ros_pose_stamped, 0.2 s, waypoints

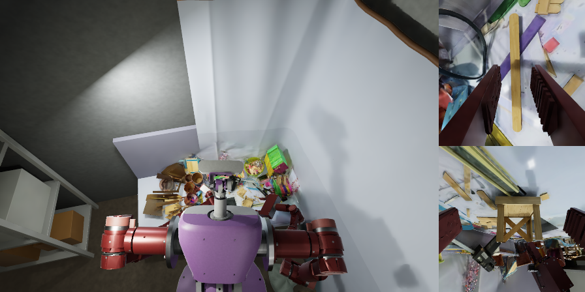R 393 -245 67, 33 58 -74, -87 50 0, 92. L 491 84 43, 44 0 -90, -54 -80 -26, 25. Camera -178 -13 1631, 56 3 -83, 3 -100 -1
right_pose: {position: {x: 0.3928, y: -0.2453, z: 0.0673}, orientation: {x: -0.466, y: 0.808, z: 0.181, w: 0.311}}
right_gripper: {position: 0.0920}
left_pose: {position: {x: 0.4913, y: 0.0835, z: 0.0430}, orientation: {x: -0.924, y: 0.309, z: -0.216, w: 0.070}}
left_gripper: {position: 0.0251}

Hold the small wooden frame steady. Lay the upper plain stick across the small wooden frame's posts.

left_pose: {position: {x: 0.4922, y: 0.0849, z: 0.0429}, orientation: {x: -0.925, y: 0.306, z: -0.216, w: 0.069}}
left_gripper: {position: 0.0253}
